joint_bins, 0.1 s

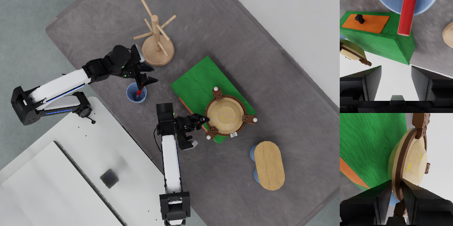R joints 55 107 82 -54 61 168, 344 -83 161, 76 -43 -49, 43 -24 87, 18. L joints -9 61 45 -22 25 -9, 307 179 180, 61 -54 -59, 35 84 -41, 51. Camera 176 -70 1286, 7 9 -99, 75 -66 0

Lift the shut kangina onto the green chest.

129 128 126 129 127 129 0 128 128 128 128 128 128 145
